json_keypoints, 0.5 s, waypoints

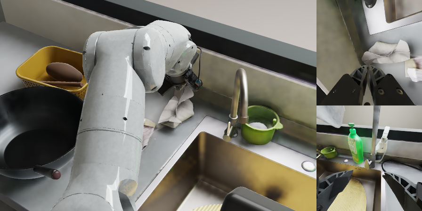R 463 -192 205, 82 14 -56, 16 -99 -1, 79. L 643 433 107, 52 14 -84, -84 25 -47, 0. Camera -198 -21 854, 64 41 -65, 54 -84 0
{"right": {"points": [364.6, -208.6, 271.3, 455.0, -143.1, 205.2, 470.7, -240.7, 203.9]}, "left": {"points": [580.6, 415.5, 208.8, 634.1, 435.2, 102.7, 651.0, 430.1, 112.2]}}

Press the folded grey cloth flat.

{"left": {"points": [584.9, 403.8, 168.5, 638.9, 424.1, 62.7, 655.7, 418.9, 72.2]}}
